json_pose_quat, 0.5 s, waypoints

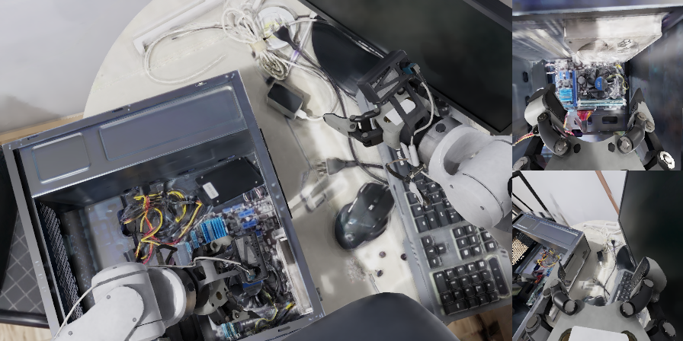R 450 -236 320, 86 28 -43, 29 -96 -4, 121. L 289 19 144, -7 -64 -77, -99 12 -1, 113. Camera 204 38 1277, 20 -10 -97, -43 -90 0
{"right": {"position": [0.450, -0.236, 0.320], "rotation": [0.096, -0.839, -0.113, -0.523], "gripper": 0.121}, "left": {"position": [0.289, 0.019, 0.144], "rotation": [0.253, 0.622, -0.704, 0.231], "gripper": 0.113}}

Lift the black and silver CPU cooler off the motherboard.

{"right": {"position": [0.441, -0.231, 0.313], "rotation": [0.192, -0.762, -0.163, -0.597]}, "left": {"position": [0.276, -0.002, 0.065], "rotation": [0.257, 0.623, -0.703, 0.226], "gripper": 0.111}}
